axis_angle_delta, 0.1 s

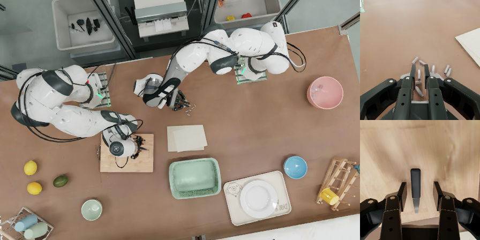R 367 -261 29, 6 13 -99, -90 44 0, 41. L 154 72 36, 36 79 -50, 91 -42 0, 17. Camera 344 -4 1380, -7 1 -100, 18 98 0

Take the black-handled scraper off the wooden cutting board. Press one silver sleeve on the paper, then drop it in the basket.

right position: 0.3 -0.1 0.5; rotation: -0.91 0.22 -0.35 0.9
left position: 0.1 0.6 -0.9; rotation: 0.67 -0.41 0.63 0.2; gripper: 1.6
